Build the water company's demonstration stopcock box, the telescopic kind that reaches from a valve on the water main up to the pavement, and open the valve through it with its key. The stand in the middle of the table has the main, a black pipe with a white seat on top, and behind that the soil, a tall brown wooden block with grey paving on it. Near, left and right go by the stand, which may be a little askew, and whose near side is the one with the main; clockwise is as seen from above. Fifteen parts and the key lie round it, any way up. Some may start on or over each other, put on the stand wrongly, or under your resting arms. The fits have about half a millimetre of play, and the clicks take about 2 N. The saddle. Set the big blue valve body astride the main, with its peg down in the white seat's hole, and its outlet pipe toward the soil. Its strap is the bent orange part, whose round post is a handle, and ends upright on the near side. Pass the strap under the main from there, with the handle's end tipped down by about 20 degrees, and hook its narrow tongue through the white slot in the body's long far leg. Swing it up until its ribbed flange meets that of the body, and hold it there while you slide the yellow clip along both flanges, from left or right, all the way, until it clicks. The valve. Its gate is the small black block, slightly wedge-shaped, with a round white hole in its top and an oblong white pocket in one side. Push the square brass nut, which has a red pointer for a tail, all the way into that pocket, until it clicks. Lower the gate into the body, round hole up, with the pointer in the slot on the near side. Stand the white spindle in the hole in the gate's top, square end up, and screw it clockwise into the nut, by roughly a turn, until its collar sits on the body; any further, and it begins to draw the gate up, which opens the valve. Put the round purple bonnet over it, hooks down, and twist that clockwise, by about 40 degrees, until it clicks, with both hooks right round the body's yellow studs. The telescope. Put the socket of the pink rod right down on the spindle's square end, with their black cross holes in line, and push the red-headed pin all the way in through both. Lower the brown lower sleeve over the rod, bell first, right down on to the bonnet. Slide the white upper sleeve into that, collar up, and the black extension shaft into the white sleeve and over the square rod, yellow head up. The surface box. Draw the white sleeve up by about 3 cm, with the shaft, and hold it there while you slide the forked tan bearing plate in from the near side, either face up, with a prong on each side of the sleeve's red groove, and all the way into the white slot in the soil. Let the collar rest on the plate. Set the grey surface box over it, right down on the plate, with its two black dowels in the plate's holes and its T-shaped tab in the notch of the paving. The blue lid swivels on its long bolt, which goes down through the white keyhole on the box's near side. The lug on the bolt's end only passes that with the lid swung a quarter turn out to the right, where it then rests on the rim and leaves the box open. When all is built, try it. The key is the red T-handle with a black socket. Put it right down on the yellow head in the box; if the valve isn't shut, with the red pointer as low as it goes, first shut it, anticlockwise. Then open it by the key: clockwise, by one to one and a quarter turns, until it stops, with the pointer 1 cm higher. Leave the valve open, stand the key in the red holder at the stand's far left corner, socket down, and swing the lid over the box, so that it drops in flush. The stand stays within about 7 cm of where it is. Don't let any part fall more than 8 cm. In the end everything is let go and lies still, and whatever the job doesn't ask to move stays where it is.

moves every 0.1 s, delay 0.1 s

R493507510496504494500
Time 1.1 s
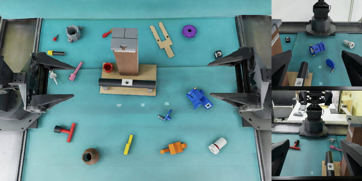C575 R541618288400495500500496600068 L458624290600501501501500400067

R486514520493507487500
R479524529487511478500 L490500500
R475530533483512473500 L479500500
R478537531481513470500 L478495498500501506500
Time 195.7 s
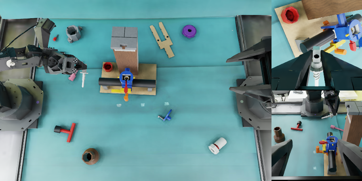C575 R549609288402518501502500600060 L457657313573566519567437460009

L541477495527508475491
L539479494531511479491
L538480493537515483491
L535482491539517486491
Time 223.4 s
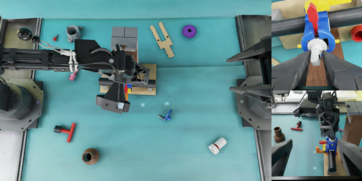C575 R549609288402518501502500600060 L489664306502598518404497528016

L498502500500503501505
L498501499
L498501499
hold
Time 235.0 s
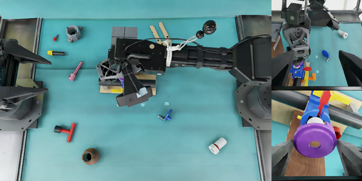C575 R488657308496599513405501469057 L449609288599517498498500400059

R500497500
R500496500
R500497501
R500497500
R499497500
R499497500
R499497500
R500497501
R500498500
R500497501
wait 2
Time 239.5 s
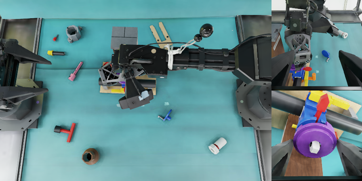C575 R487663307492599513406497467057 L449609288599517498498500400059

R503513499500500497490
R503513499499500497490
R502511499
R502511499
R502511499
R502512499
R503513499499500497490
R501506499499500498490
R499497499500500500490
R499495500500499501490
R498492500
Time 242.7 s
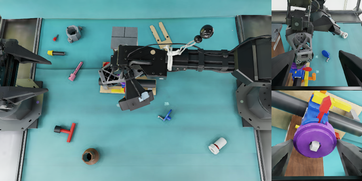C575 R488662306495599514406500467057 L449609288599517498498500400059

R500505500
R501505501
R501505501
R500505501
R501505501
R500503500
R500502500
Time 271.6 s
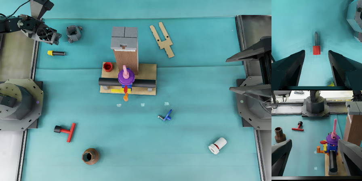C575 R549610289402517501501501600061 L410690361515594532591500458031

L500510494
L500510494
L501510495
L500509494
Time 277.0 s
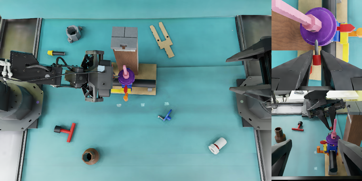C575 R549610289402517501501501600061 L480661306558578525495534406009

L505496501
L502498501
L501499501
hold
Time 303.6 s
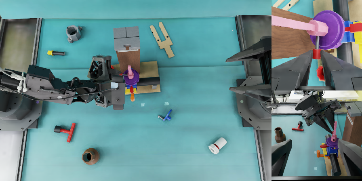C575 R549610289402517501501501600061 L485660306554571546497556417010

L504500502
L502500500
L502499500
L502499501
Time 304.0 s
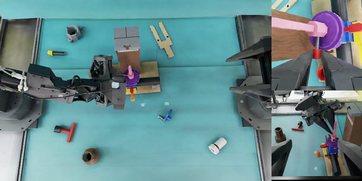C575 R549610289402517501501501600061 L485660307553572545496555417010

L502499500
L502500500
L503499500
hold
L502499500
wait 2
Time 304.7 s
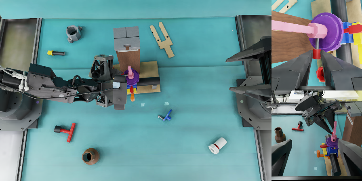C575 R549610289402517501501501600061 L486660306553572544495555417010

hold
L501500502
L504500504
L505499503500501500491
L507499501
L507499501
L507500500500502499491
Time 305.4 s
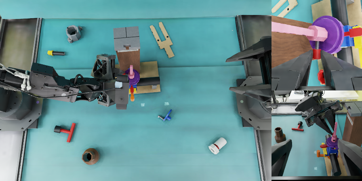C575 R549610289402517501501501600061 L488660307553572544494555417010

L506500501
L506500501
L506500501
L500500500
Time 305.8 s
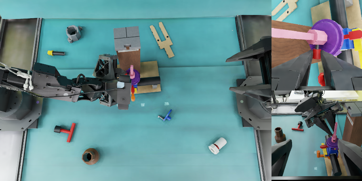C575 R549610289402517501501501600061 L489660307554572543493555417010

L500500500
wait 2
L501499499500500501491
L502499498
L503499499498500502491
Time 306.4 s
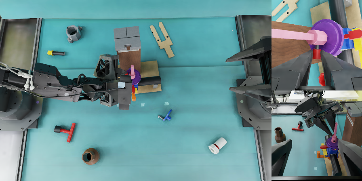C575 R549610289402517501501501600061 L490660307554572543493555417010

L504499500
L505499500498499501491
L506499499
L505499499
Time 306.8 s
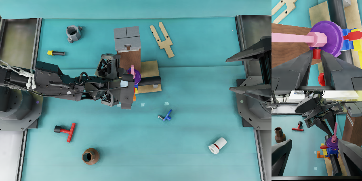C575 R549610289402517501501501600061 L490660306552574542492554416010

L502499498499500500491
L501499498
hold
L501498499
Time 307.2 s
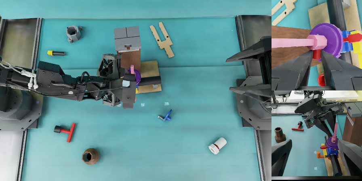C575 R549610289402517501501501600061 L491660306552574542493553416010

L501498498
L501498499
L501498499
hold
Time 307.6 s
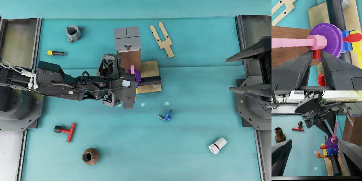C575 R549610289402517501501501600061 L491660306552575542492553415010

hold
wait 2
L500499500500500500514
L500500499500501500509
L501499499500501500506
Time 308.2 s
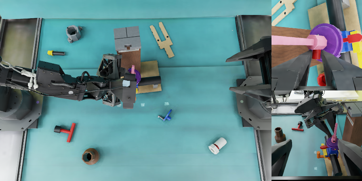C575 R549610289402517501501501600061 L491660306552575542492553415015

hold
hold
hold
L492492494
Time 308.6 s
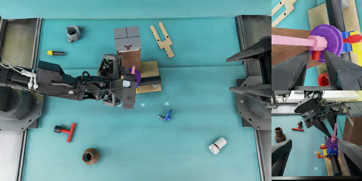C575 R549610289402517501501501600061 L491659306552575541492553415018

L486483489
L478488470499503508500
L472499452497507516500
L470509439495510522511
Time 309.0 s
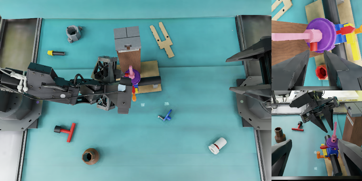C575 R549610289402517501501501600061 L487656300548578540487552415018

L469512436494510524511
L469515436494510525519
L469519436495511526513
L469519436495511526519
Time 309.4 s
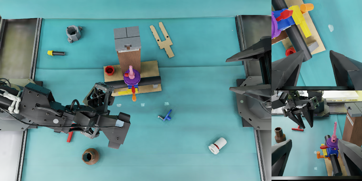C575 R549610289402517501501501600061 L476660278529591529463539416037

L468518436495511526513
L469517437495511526507
L469517438495511526500
L472515446496509523500
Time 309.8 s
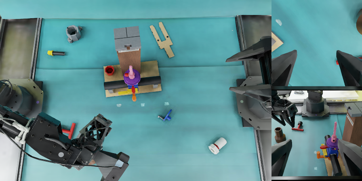C575 R549610289402517501501501600061 L466666255503598521442519421053

L474513452497508520500
L481515470498505514500
L486518484499504509500
L493512495499501504500
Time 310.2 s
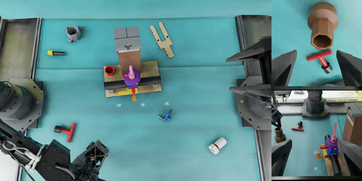C575 R549610289402517501501501600061 L458670240485597518433503426053

L497506499
L496504501
L496504502
L496504502
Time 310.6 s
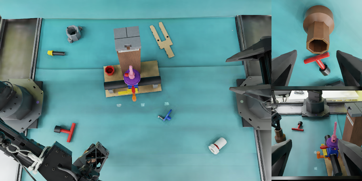C575 R549610289402517501501501600061 L458672239484597517432502426053

L496504502
L496504502
L497503502
L498501501
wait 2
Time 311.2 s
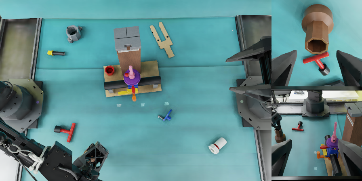C575 R549610289402517501501501600061 L457673239483597518432501426053

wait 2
L498507502500505502500
L496515505501508503500
L496519505501506502500
L497519504
L499517505
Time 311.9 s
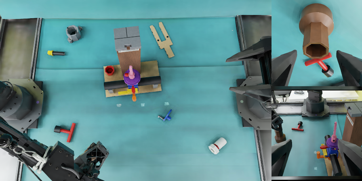C575 R549610289402517501501501600061 L456677241481596519427499431053

L500515505
L501512505
L502507504
L502503501
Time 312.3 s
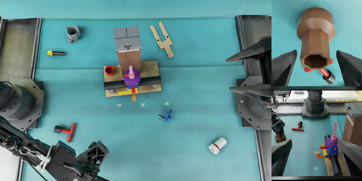C575 R549610289402517501501501600061 L455682242481596520427499432053

L502500497499499499500
L503499498
L502499498
L502499499
L502499499
L502499499
L502498499
L503498499
L502499499
L502498499
L502498499
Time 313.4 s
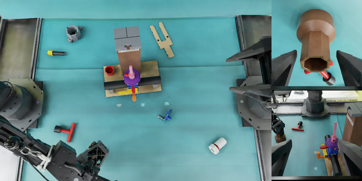C575 R549610289402517501501501600061 L455683241481596519427499432053

L502498499
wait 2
L501499500500500500460
L500500500500501500460
L499500500500500500460
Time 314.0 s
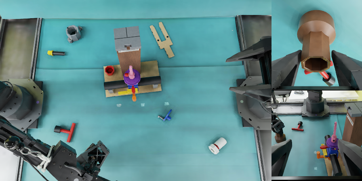C575 R549610289402517501501501600061 L455683241481596519427500432037

L500500501500500500466
L500500501500500500466
L500500500500500500466
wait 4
L501487503500502500490
L503475506500503500490
